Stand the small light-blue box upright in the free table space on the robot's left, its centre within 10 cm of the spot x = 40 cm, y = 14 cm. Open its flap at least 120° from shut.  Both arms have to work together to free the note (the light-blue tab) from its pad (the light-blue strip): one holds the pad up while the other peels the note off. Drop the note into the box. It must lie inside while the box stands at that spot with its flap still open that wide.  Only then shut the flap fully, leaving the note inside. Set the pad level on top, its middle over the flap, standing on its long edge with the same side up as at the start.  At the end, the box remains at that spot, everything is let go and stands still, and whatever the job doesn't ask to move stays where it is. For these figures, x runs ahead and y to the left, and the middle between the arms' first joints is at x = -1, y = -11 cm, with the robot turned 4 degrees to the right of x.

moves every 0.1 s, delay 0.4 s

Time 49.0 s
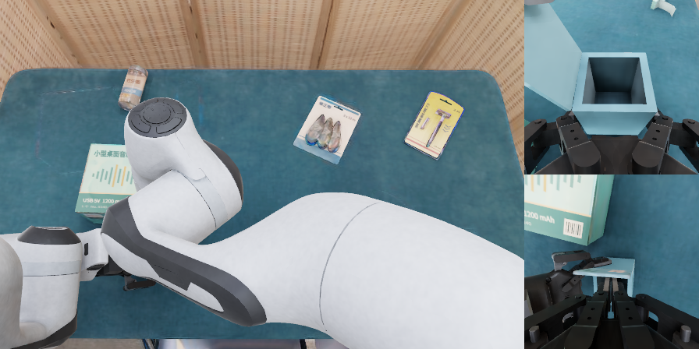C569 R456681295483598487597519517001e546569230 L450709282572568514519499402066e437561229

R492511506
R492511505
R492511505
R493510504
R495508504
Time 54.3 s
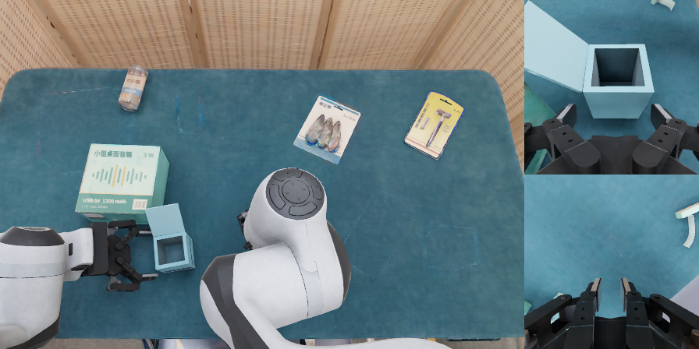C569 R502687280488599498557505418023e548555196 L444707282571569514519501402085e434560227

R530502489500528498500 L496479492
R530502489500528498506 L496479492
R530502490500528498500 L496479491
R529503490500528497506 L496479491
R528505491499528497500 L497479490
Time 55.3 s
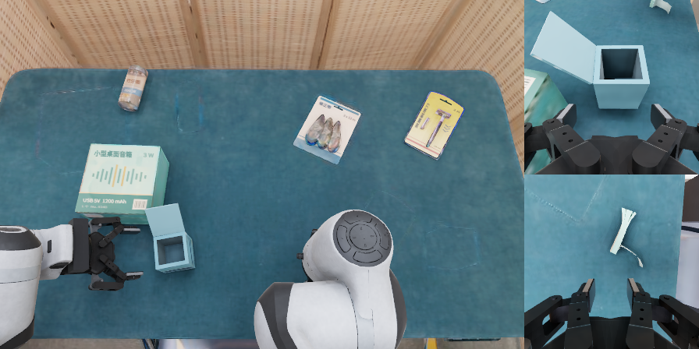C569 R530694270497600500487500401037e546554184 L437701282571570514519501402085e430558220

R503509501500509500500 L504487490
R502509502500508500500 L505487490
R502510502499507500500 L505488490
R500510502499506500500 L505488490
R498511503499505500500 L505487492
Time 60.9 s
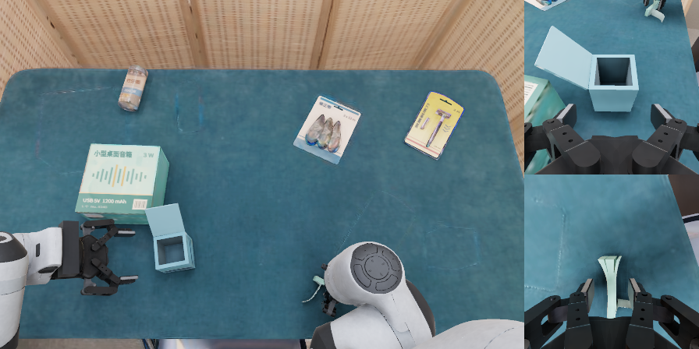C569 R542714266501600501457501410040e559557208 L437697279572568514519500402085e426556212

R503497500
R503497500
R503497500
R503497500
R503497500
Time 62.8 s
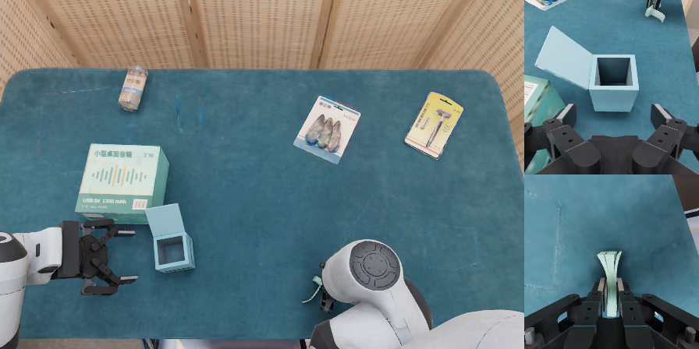C569 R541715266500600500457500410011e559558210 L437697280572568514519500402085e426556212

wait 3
R496480501498505505490 L503489500500503500494
R492461502496510511490 L505477499500507500494
R485447505495513515490e451487427 L507466499500510500489
R479437507494515518490e451488420 L508456499500511500494
R469437511494517522490e460491430 L512451500501511500488
R458442516495518524490e471494446 L515450499501510500493
R449453521496517525490e486498470 L521454498501509500488
R450468521496516522490 L526458497501507501494
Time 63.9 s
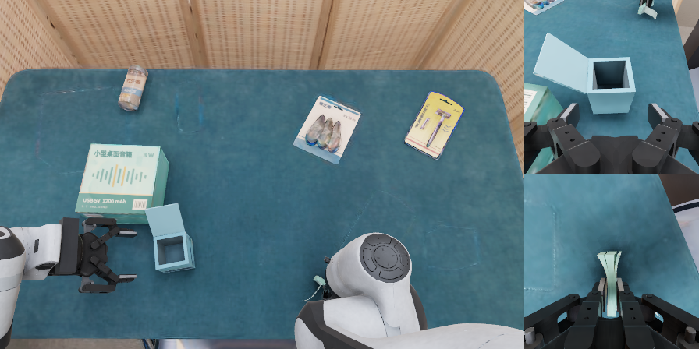C569 R541710265494600495448493415011e555556203 L437693279573568507510499401074e425555209

R457483519495514519490 L536466497500505501489
R462491517494514518490 L543473497500502502494
R469495515494511516490 L540480495500501502494
R468497516494511516490 L544486495500500502493
R467497517494512516490 L548489496501498502494
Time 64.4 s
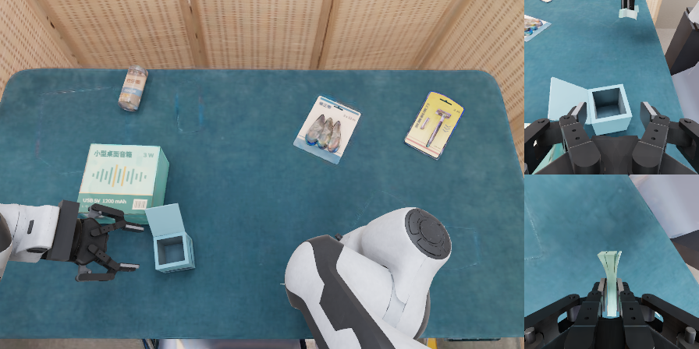C569 R528695269470595495434475429011e546554188 L443680281574567499499500400062e423554200

R468498517494511515490 L547490497501497502494
R467497517493511515490 L550490496501497502494
R467497517493511515490 L548489496501497501494
R469497517493511514490 L545488496501497501494
R476499515494509511490 L532489495501497501500
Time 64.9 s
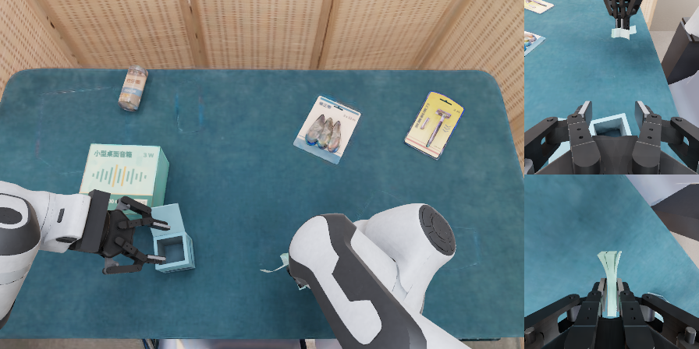C569 R517691273452588498430460441011e547554190 L459676282574567496495499400050e423554196

R479500514495508510490 L527490495501497501494
R481500513495507509490 L523490495501496501494
R481500512495506509490 L522490495501496501494
R483500512495506508490 L521491495501496501500
R484501512495505508490 L519491494501497501500
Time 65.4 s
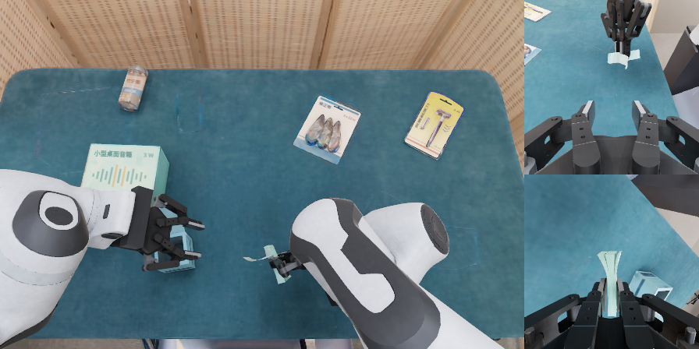C569 R509689276441581500429449451011e549554193 L473675283574567495494499400044e425554196

R486501511496505507490 L516491494501497501500
R486502511496504507490 L514492495501497501500
R487502510496504506490 L513492495501497502500
R487502510496504506490 L513492495501497502500
R488502510497503505490 L512492495501497502500
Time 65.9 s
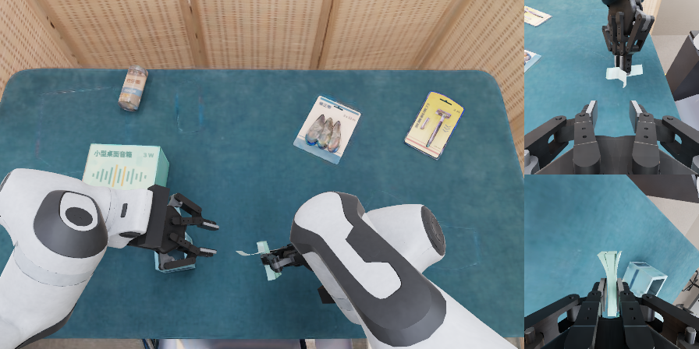C569 R505687277436577502430443456011e550555195 L480674283574567495494499400038e426554197

R490502509497503505490 L509492495501496501500
R491502509497502504490 L506492496501496501500
R492503509497502504490 L504492495501496501500
R493503508497501504490 L504492495501497501500
R493503508497501504490 L504492495501497501500
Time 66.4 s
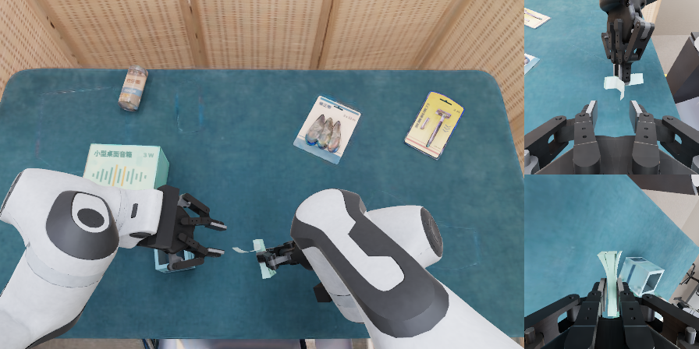C569 R503687278434575503431441459011e550555196 L483674283574567495494499400038e426554197

R494504507497501503490 L504492494
R496504505498501502490 L503491495
R498504502 L502491496
R500503500 L500493498
R501501499 L499497500
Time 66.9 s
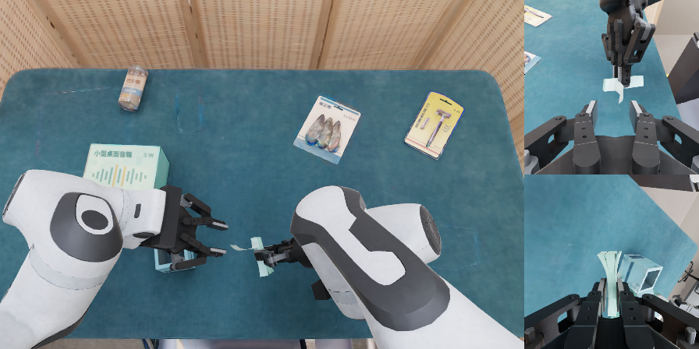C569 R502687279433574503432439460011e551555198 L483674283573568497497499400038e426554196

hold
R502499500 L498503501
R502499500 L498503502
R502498499 L498503502
R502498499 L498503502
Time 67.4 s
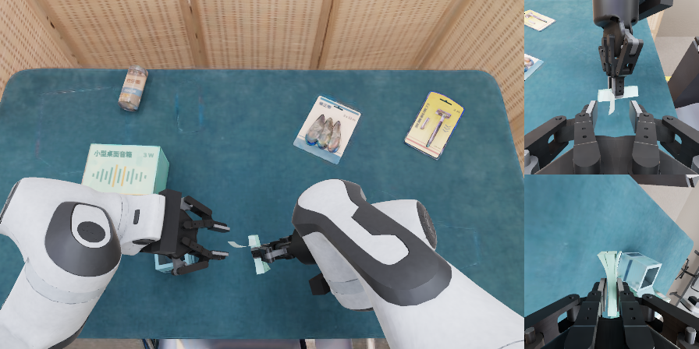C569 R501688280431572501433436462011e553556202 L484671281574567499498501400038e424554192

R502498499 L498503502
R502498499 L498503502
R502498499 L498503502
R502498498 L498503502
R501499498 L498503502
R501500497 L498503502
R501501496 L499503502
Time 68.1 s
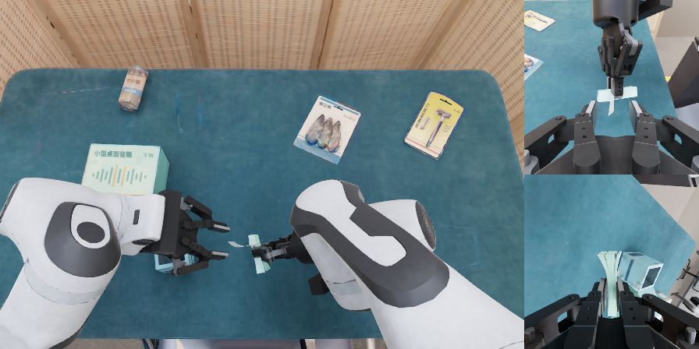C569 R501688281432573502432438461011e552555201 L484671281574567499498501400038e423554192

R501502496 L499502502
R500502496 L499501503
R500501497 L500499503
L500499502
hold
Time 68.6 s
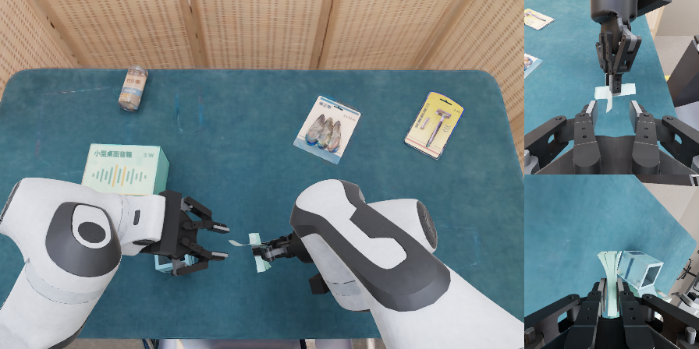C569 R501687281432573503432438461011e552555201 L484672281573568498498500400038e424554192

hold
hold
hold
L507506498
L512511498
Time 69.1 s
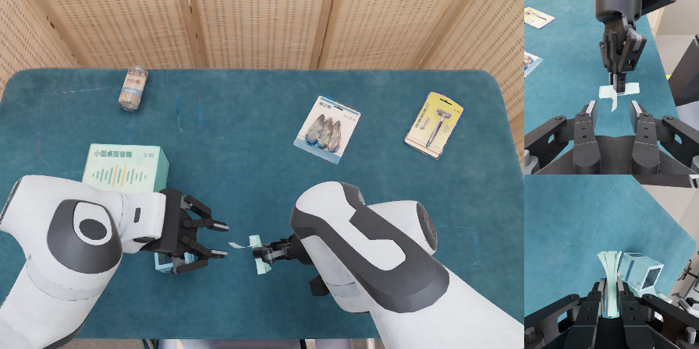C569 R501688280432573502432438461011e552555200 L484672282573568498498500400038e425554193

L513512498
L518514499
L520514500
L520513502
L518512503
L516511503
L515509503
L514509503
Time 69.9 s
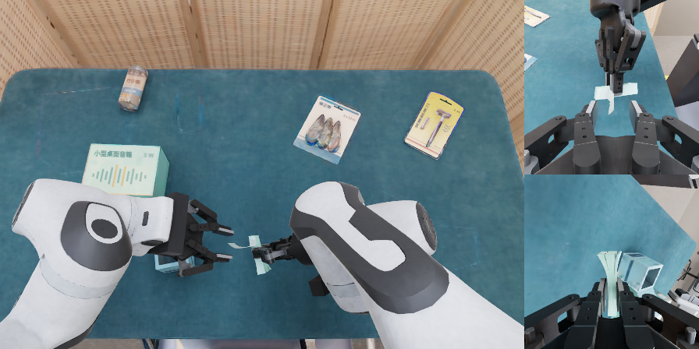C569 R501688280432573502432438461011e552555200 L486676281573568497497499400038e427554196

L514508503
L513508503
L511506503
L509504503
L508502503
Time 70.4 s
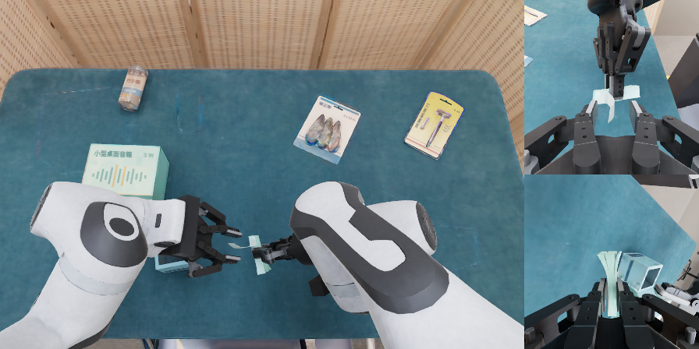C569 R501688280432573502432438461011e552555200 L490679281573568496496498400038e429554200

L507501503
L507501503
L507502502
L506502501
L504502500
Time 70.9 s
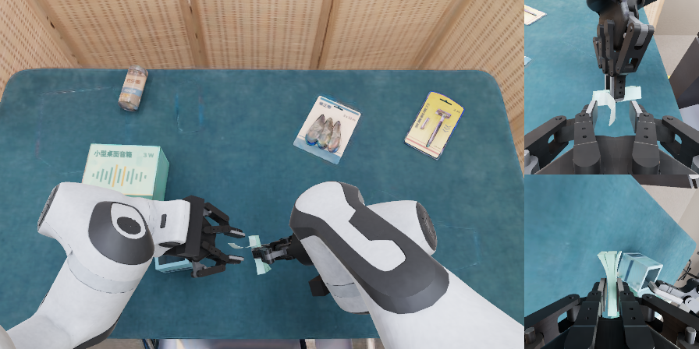C569 R501688280432573502432438461011e552555200 L491680281573568496496498400038e431554202

L502501499
hold
hold
hold
L499500500500500500462
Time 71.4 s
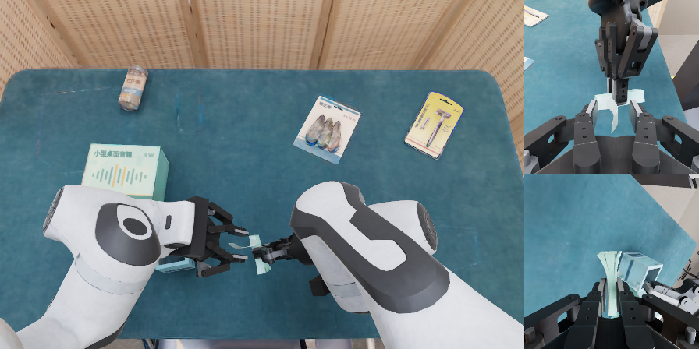C569 R502688280432573502432438461011e552555200 L493681281573568498497500400038e431554202

L499500500500500500462
L499500500500500500463
L499500500500500500476
L499500500500500500490
hold
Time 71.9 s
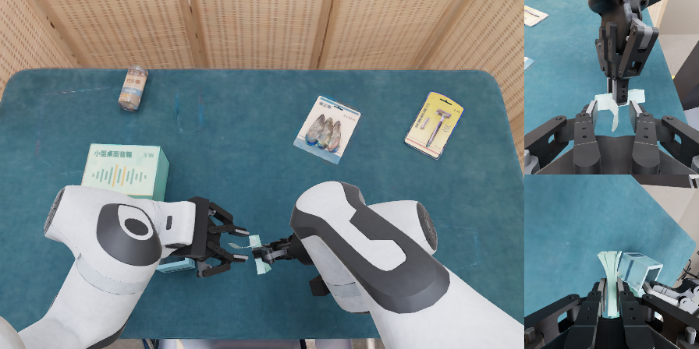C569 R502688280432573502432438461011e552555200 L493681281573568498497500400030e432554202

hold
hold
hold
hold
hold
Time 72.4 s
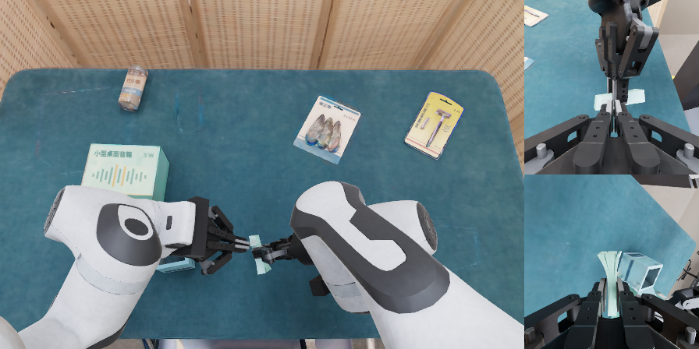C569 R502688280432573502432438461011e552555200 L493681282573568498497500400002e432554202

hold
L499499500
L498498500
L497497500
L496496501
L495495501
L494494501
L494493501
L494492501
L494491501
L494490501
L493489500
L493488500
L492485501
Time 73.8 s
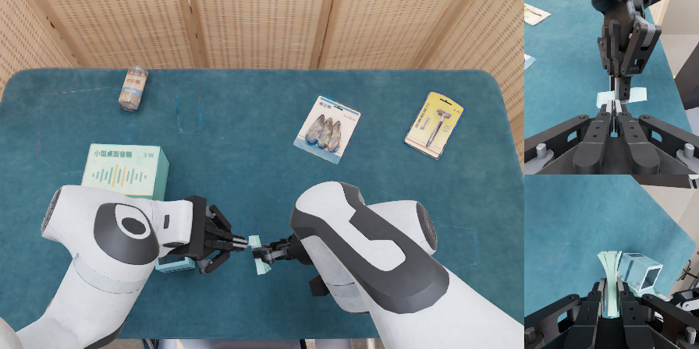C569 R501688280432573502432438461011e552555200 L492681282573568499498500400002e431554202

L491482501
L482481502498498506498
L474481502497496514498
R502499501500498493490 L468482502497494520498
R504499502501497486490 L467482501498492522498
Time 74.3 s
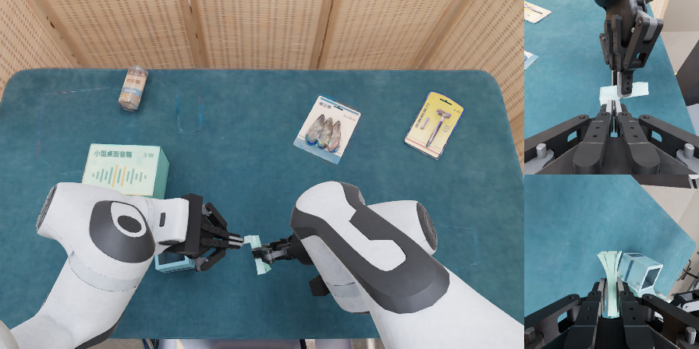C569 R501688280432573502432438461011e552555200 L489681284572569499497501400002e431554201

R505498504502496480490 L466487497499492523498
R503495506503496477490 L464493492499491524498
R501494507503495477490 L462498489499491525498
R500493507504495477490 L461500488499491526498
R500494507504495479490 L462500489500491525498
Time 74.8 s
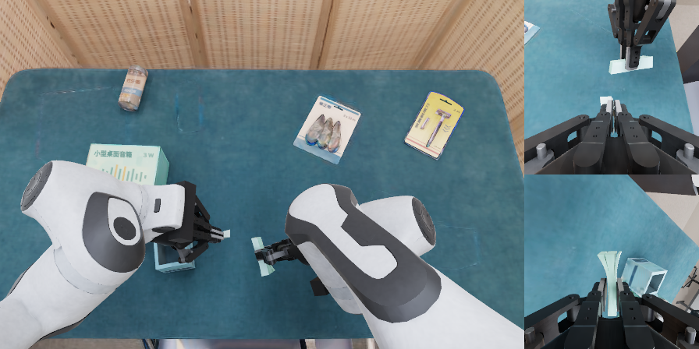C569 R504689279440580499427445459011e551555199 L478679287553585499502497400002e429553196

R499495507504496481490 L465499491501492523498
R498496507503497485490 L471497492501493518498
R497496507503498488490 L475497493502494516498
R498497508503498491490 L478496493502494514498
R498497508503498493490 L480495492501495512498
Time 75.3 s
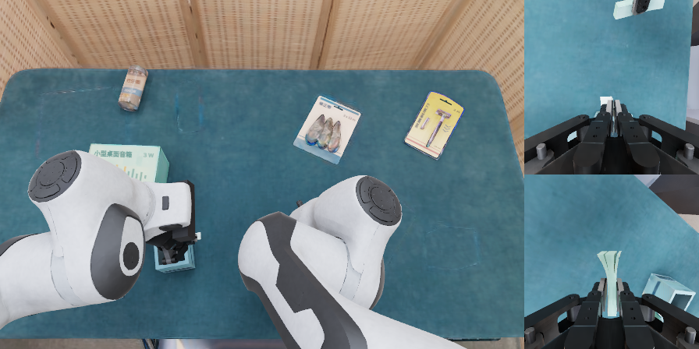C569 R507687280468595497417471452011e547555193 L465681285524597498511496401002e431553191

R498497508502498494490 L483495492501495511498
R497496508502498495490 L483495492501495510498
R495496508502499495490 L483494493501495510498
R494496507501499497490 L486494494502496508498
R495496506502498492490 L489493494502497506498
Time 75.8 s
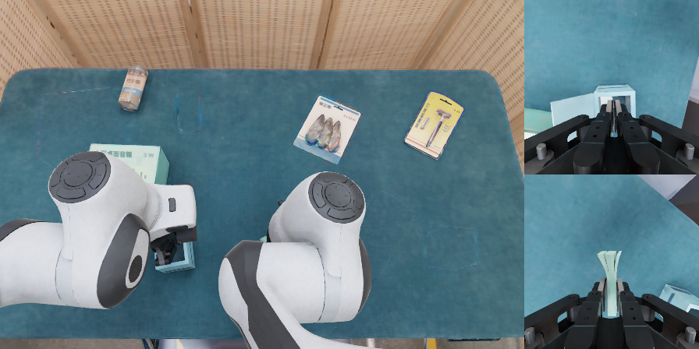C569 R508687280482598498415484449011e546555192 L459682285510600499515497401002e434553190

R497495507502496487490 L492493495502497504498
R495495506501497489490 L493493494502497504498
R492495505500498495490 L493493494502497504498
R491496505 L493493494502497504498
R492497505 L494493495502498503498
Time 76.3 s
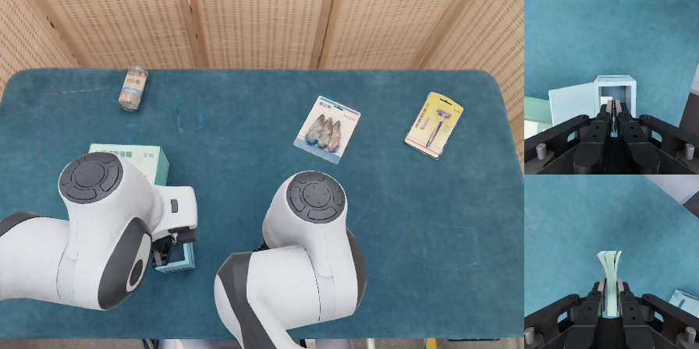C569 R510687281493600500415494447011e545555192 L456683284503600498517498401002e435553190

R493498505 L496494495
R492498505 L497495497
R491498504 L499498498
R492500503
R494501501
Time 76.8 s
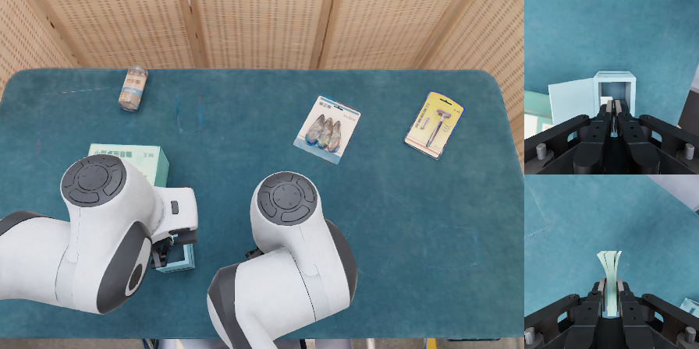C569 R510686281502600501416502446011e544555192 L455682283500600500519500402002e435553188

R496503500 L501502502
R498504500 L501502502
R499503500 L501502502
L501502502
L501502502
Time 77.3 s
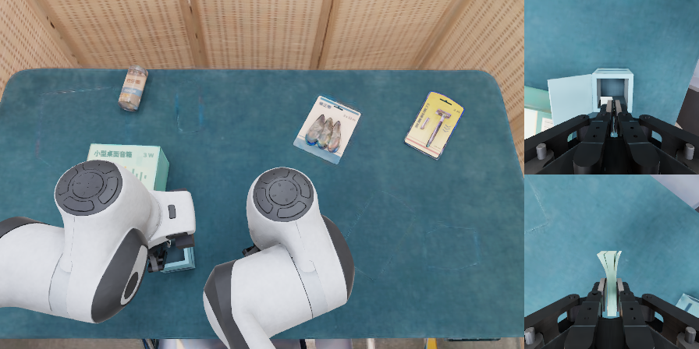C569 R509685282501600501417501445011e545555193 L454681282500600501519501402002e434554185

L501502502
L501502502
L501502502
L500509501
L500517501
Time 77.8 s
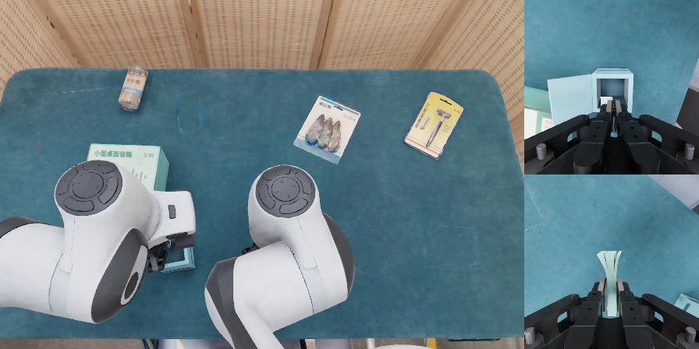C569 R508686282500600499416499445011e546555194 L454681282500600501519501402002e434554185

L500528501
L500535501
L500535500
L500531501
L500526501
L500521502
L499517502
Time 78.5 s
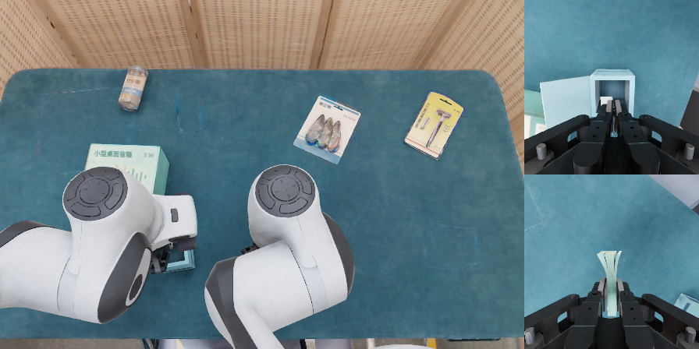C569 R508686282500600499416499445011e546555194 L454688282500600500519500402002e435553190

L499515502
L499514502
L499513501
L498513501
L498511501
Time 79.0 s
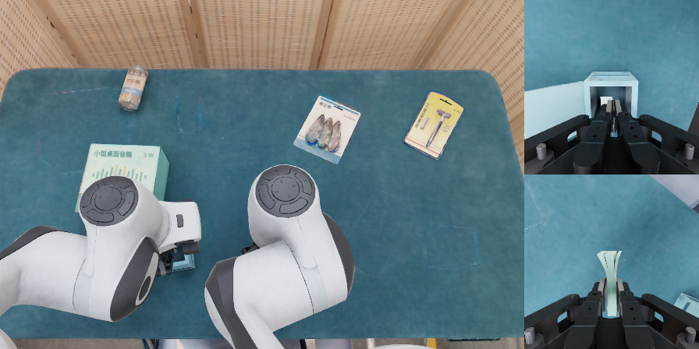C569 R508686283500600500416499445011e546555194 L455695282500600500518500402002e437553199

L498509501
L499506501
L499504501
L499503502
L499503502
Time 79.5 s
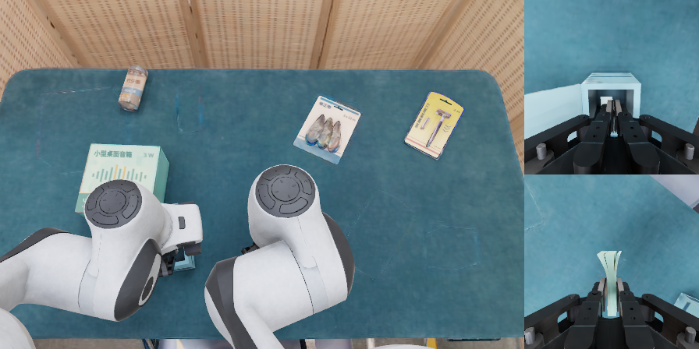C569 R508686283500600500416499445011e546555194 L454698282500600499518499402002e437554202

L499503501
L499503500
L499502500
hold
hold
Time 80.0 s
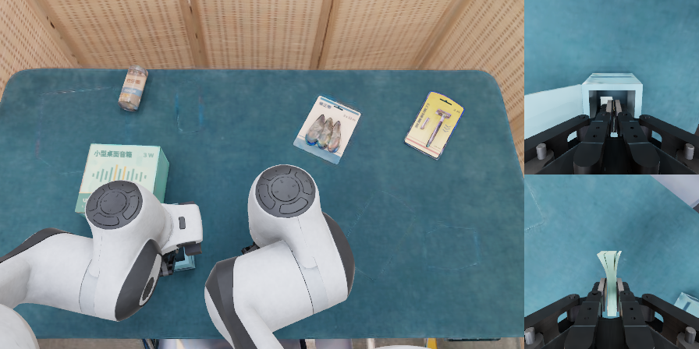C569 R508686283500600500416500445011e545555194 L454698282500600500519500402002e437554203

hold
L500499500500499500514
L500499500500499500511
L500499500500500500511
hold
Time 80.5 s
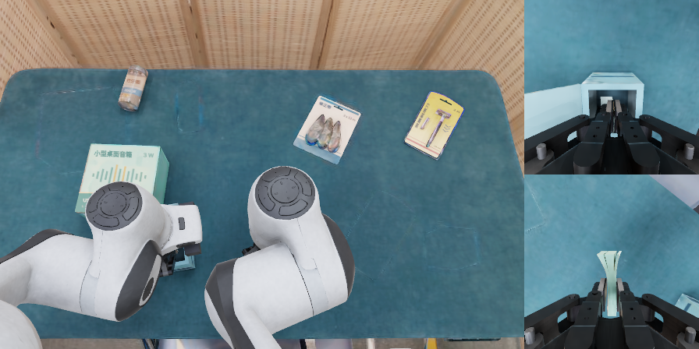C569 R508686282500600500416500445011e545555194 L454699282500600500519500402002e437554204

hold
hold
hold
hold
hold
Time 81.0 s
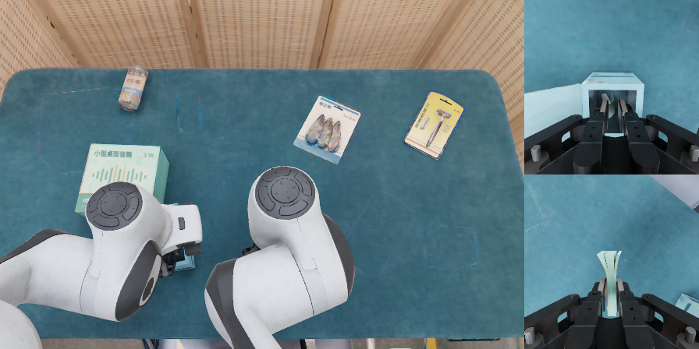C569 R508686282500600500416500445011e545555194 L454699282500600500519500402013e437554203

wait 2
L500487500
L500475500
L500458500500500499526
L500443500500500499526
L500450500501500499526
L501464498501500499515
L501480496
L501492495
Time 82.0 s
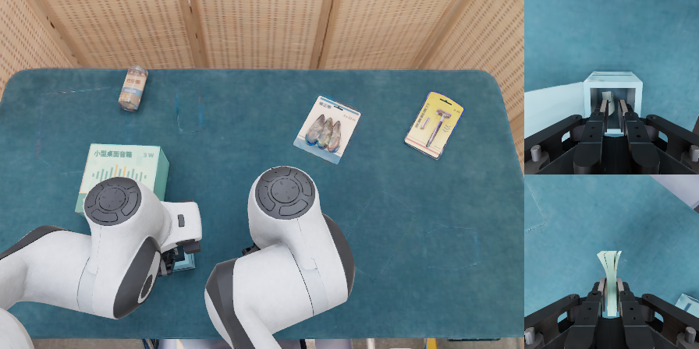C569 R508686282500600500416500445011e545555194 L454694283499600499519499402025e437553199

L501497495
L501497495
L501497496
L502496497
L502496498
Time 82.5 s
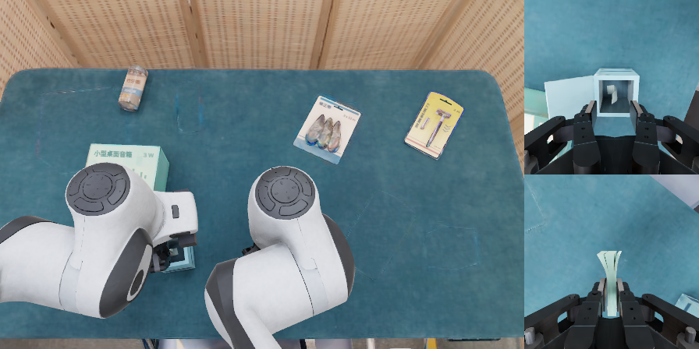C569 R508686282500600500416500445011e545555194 L454685284499600501520501402039e435553190

L502496498
L502497498
L501499499
hold
L500501498
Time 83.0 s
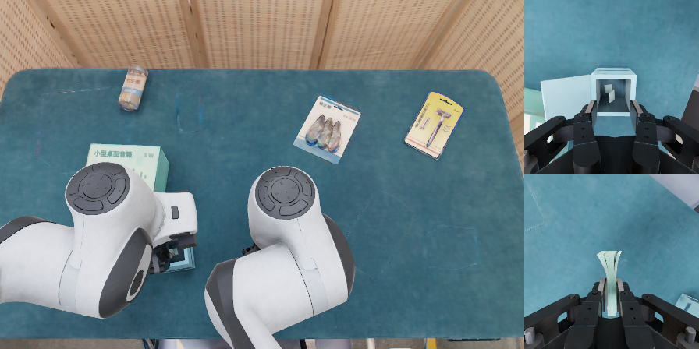C569 R508686282500600500416500445011e545555194 L454685283499600499520500402039e435553190

L500502498
hold
hold
hold
hold
